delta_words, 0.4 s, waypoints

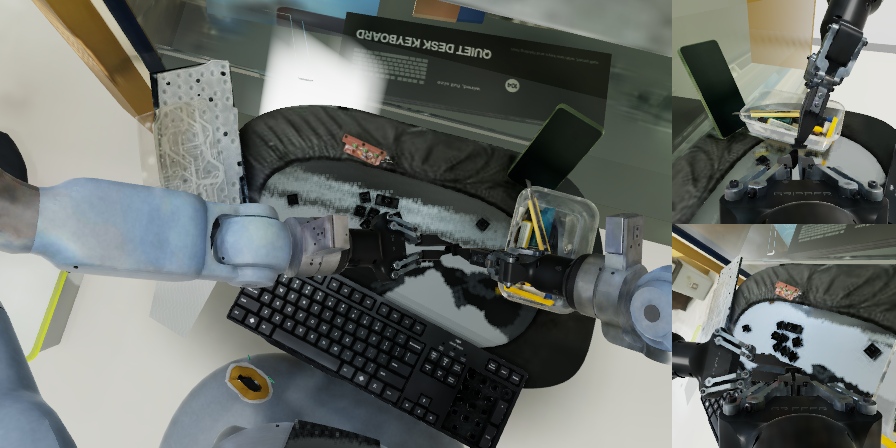R 174 997 145, -67 68 30, 74 64 20, 4. L 157 1017 153, 88 47 6, 7 0 -100, 9. Camera 1095, 0 98 18, 100 0 0

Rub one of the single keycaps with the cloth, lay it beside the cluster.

R left 1 tipaway 0 close 4 L left 10 up 12 near 3 tipaway 0 close 9
